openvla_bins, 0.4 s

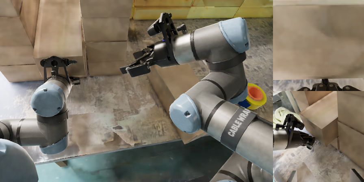R -27 -87 583, -80 11 59, 42 -60 68, 88. L -287 -51 753, -22 -25 94, 98 -8 21, 0. Camera 754, 13 -51 -85

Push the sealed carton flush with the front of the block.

128 128 128 128 128 128 255 125 113 138 128 128 128 0
